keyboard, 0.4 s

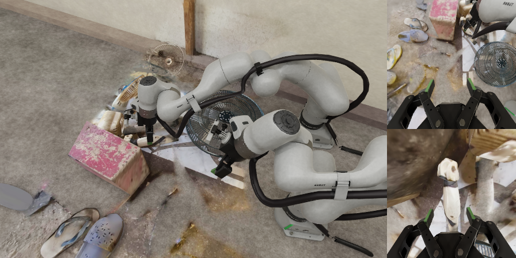R -219 1160 745, -10 98 -17, -18 15 97, 91. L 82 858 453, -43 89 15, 36 1 93, 90. Camera 1233, 0 83 56, 100 0 0

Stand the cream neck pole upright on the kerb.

R> a3 f22 s4
